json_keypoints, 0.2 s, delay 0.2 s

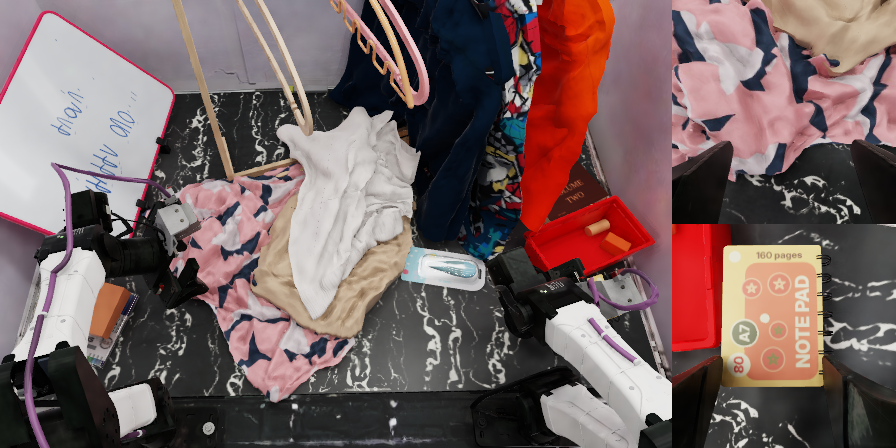R 171 -375 76, 35 -76 -55, -94 -30 -18, 75. L 248 258 115, 38 -68 -62, -86 -51 2, 90. Camera -173 8 957, 51 0 -86, -2 -100 -1
{"right": {"points": [129.6, -283.8, 142.3, 215.9, -360.7, 85.0, 127.0, -389.0, 67.6]}, "left": {"points": [201.4, 339.7, 190.4, 200.1, 230.1, 116.6, 295.1, 286.0, 114.4]}}

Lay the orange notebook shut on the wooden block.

{"right": {"points": [126.0, -270.5, 194.1, 216.1, -333.7, 131.1, 143.8, -371.5, 119.4]}, "left": {"points": [217.1, 306.1, 204.5, 193.7, 192.4, 141.1, 300.0, 225.1, 140.8]}}
